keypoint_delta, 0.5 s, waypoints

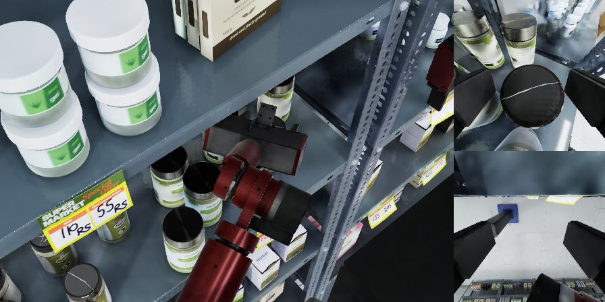R 412 775 692, 2 100 1, 78 -2 63, 78. L 75 784 614, 27 58 77, 94 0 -33, 78. Camera 888, 0 81 58, 100 0 0

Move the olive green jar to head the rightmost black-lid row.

R500500500504500503496500497 L502503501480500505519501492
